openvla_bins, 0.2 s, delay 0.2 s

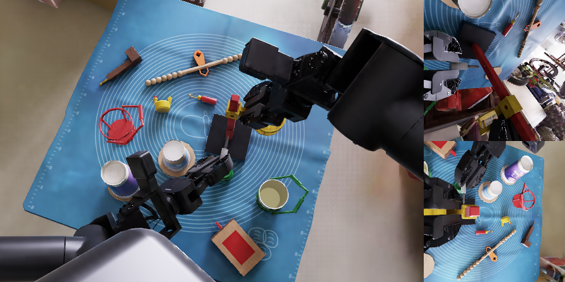R 72 -61 765, -46 13 88, 25 -93 27, 9. L 19 43 857, 62 -49 61, 69 -4 -73, 14. Camera 941, 0 -28 -96

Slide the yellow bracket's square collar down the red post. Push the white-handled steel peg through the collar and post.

128 134 148 129 128 129 0 128 128 128 128 128 128 0
